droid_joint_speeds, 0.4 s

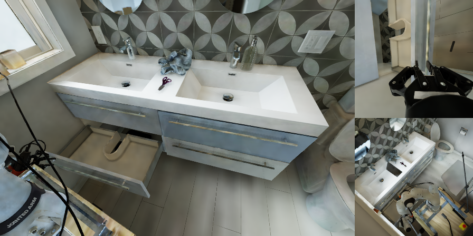R joints 54 63 28 -118 -96 119 66, 135 414 -314, 59 -13 -80, -81 -14 -57, 34. Camera 122 -491 451, 61 35 -71, 45 -89 -5

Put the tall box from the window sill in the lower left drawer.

[-0.61, -0.62, 0.12, -0.35, 0.15, 0.55, -0.54, 0.62]
